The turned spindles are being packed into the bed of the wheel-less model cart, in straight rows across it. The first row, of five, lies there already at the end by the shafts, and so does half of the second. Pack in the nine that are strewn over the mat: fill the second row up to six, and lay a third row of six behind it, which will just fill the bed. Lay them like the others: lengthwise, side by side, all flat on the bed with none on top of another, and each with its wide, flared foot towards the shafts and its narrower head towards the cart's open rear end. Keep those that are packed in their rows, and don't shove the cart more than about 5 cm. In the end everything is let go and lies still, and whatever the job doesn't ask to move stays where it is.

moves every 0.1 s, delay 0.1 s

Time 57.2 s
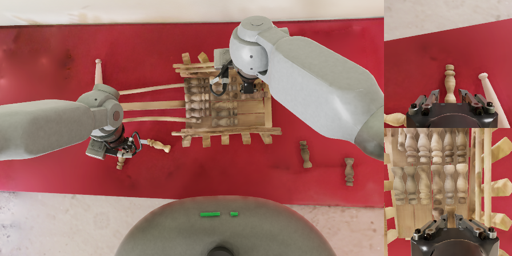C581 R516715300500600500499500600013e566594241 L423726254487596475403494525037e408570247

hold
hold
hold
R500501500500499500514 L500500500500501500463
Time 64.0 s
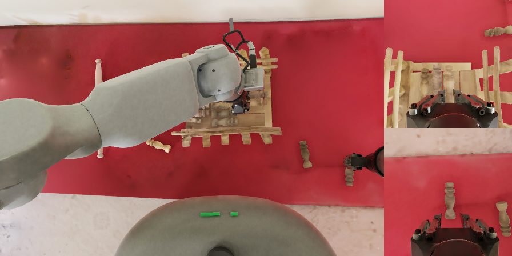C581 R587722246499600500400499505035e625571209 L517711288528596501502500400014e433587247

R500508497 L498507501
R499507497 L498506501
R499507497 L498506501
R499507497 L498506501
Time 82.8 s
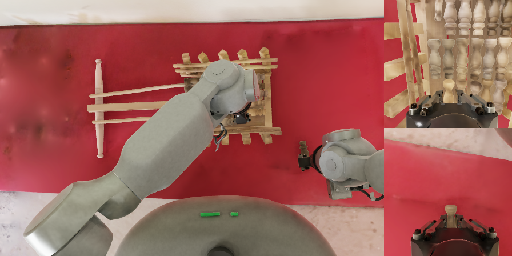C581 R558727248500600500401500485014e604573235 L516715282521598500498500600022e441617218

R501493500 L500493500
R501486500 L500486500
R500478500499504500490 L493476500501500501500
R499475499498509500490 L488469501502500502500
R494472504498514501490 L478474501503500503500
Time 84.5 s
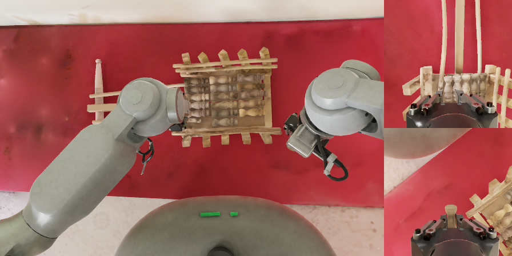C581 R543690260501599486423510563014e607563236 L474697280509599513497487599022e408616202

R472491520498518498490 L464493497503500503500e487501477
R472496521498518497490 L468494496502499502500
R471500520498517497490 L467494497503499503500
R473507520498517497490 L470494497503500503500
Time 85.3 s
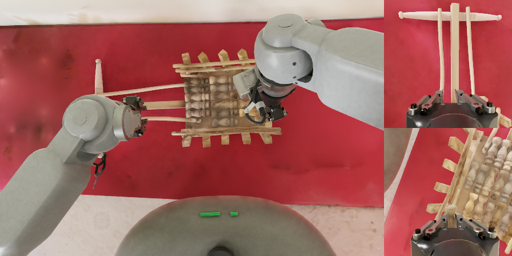C581 R524693274500597478465521591014e587574244 L448692278502598521498479598022e396613188

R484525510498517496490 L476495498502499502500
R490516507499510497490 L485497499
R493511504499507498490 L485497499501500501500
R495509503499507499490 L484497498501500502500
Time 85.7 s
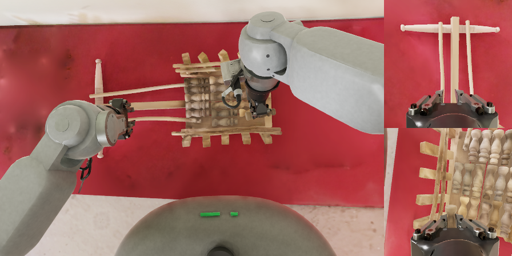C581 R520701277501597475485525596014e577581245 L441691278500597523497477597022e393611184

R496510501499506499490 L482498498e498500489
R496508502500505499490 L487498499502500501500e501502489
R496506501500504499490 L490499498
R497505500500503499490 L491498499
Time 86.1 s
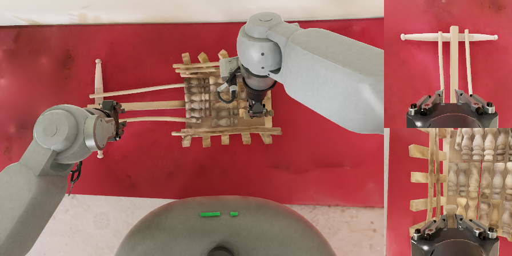C581 R519704278500596474493526596014e574584245 L435691277498597524497476597022e391611181

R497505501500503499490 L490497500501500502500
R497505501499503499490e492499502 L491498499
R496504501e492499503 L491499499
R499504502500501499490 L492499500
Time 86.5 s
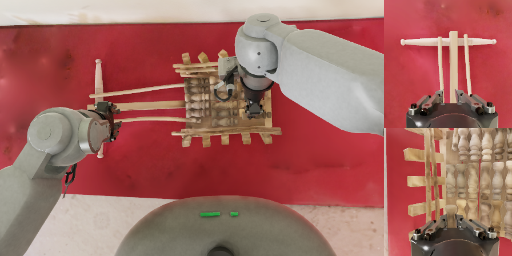C581 R518706278500596472497528596014e572585245 L432690277497597525498475597022e390610179

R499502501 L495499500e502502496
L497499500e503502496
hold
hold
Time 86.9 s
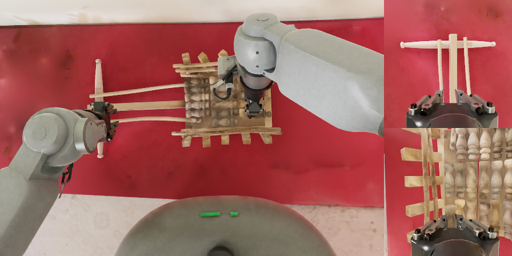C581 R518707278501596472498528596014e571585245 L430690277497597525498475597022e390610178

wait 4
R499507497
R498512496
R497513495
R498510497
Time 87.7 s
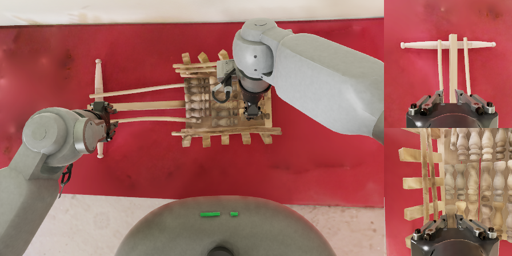C581 R517710277501596472498528596014e569587245 L430690277497597525498475597022e390610178

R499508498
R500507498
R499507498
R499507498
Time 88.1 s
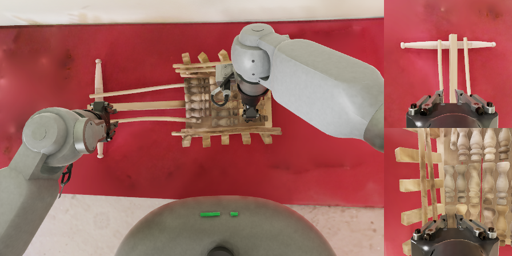C581 R517713276500596472498528596014e568588244 L430690277497597525498475597022e390610178

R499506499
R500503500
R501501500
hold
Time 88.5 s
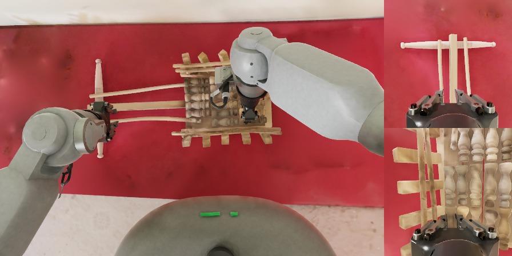C581 R516715275500596472498528596014e567590243 L430690277497597525498475597022e390610178

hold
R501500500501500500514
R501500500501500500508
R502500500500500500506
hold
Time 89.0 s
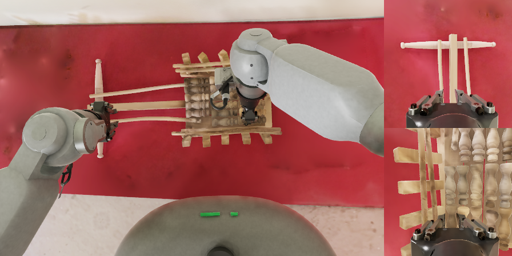C581 R516715275500596473498527596022e567590243 L430690277497597525498475597022e390610178

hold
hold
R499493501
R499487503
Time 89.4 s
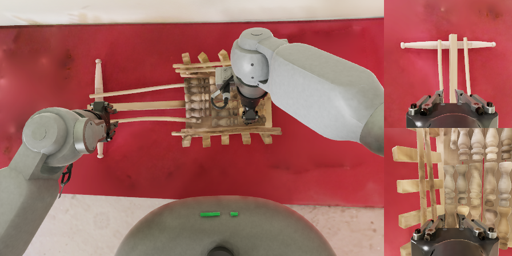C581 R517715275500596473498527596022e567589244 L430690277497597525498475597022e390610178

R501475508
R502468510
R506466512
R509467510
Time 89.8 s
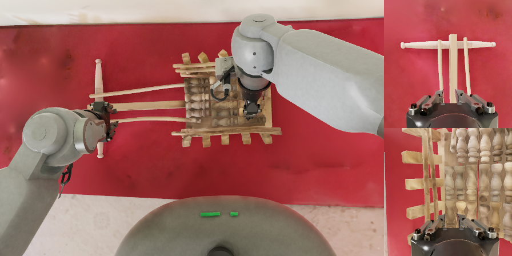C581 R517705279501596473498527596022e571584246 L430690277497597525498475597022e390610178

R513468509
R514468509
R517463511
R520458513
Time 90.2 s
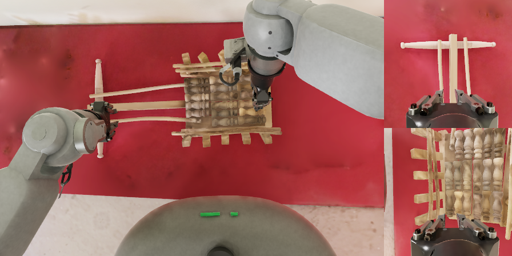C581 R522691282500596473498527596022e578576248 L430690277497597525498475597022e390610178

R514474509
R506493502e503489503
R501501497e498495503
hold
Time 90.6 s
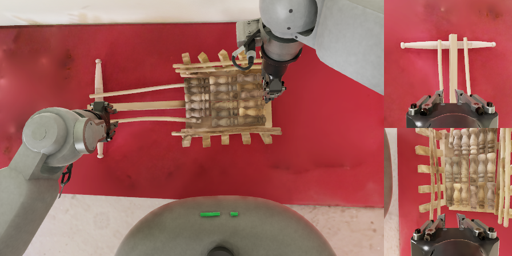C581 R526683285500596473499527596022e583569249 L430690277497597525498475597022e390610178

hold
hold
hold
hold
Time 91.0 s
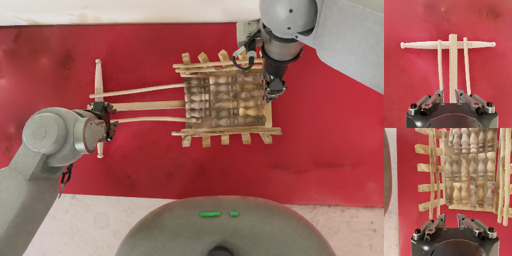C581 R527683285500596473498527596022e583568249 L430690277497597525498475597022e390610178

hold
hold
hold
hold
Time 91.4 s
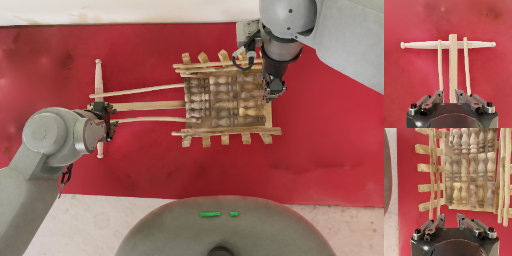C581 R527683285500596473498527596022e582568249 L430690277497597525498475597022e390610178

hold
hold
hold
hold
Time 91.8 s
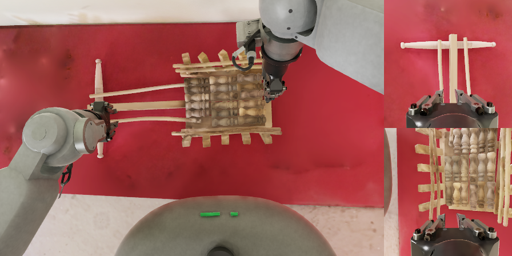C581 R527683285500596473498527596022e582568249 L430690277497597525498475597022e390610178

done
